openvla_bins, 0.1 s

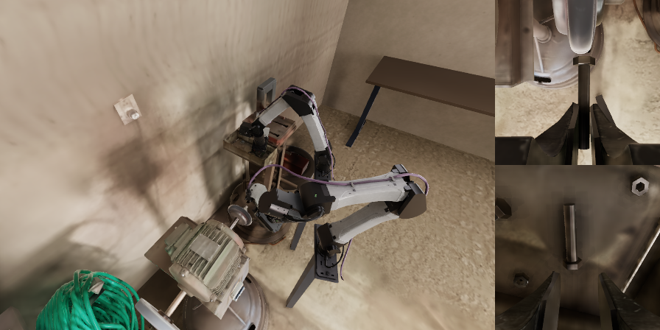R 72 -64 1260, 14 36 92, 96 19 -22, 26. L 50 196 731, -56 24 79, 53 -62 57, 8. Camera 1834, 0 -68 -73

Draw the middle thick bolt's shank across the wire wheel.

128 129 130 128 127 128 78 126 127 128 129 128 128 0
